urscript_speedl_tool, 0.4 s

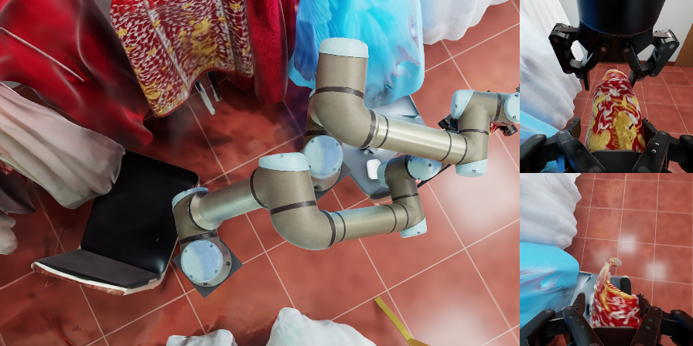R 688 1843 475, 14 97 18, 56 7 -83, 74. L 621 1847 430, 64 62 46, 56 3 -83, 82. Camera 2888, 0 99 16, 100 0 0

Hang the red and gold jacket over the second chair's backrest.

speedl(in_tool([-0.001, 0.015, 0.003, 0.00, 0.01, 0.00]), a=5) # right
rq_move(155) # right
speedl(in_tool([-0.008, 0.020, 0.002, -0.01, -0.01, 0.01]), a=5) # left
rq_move(129) # left
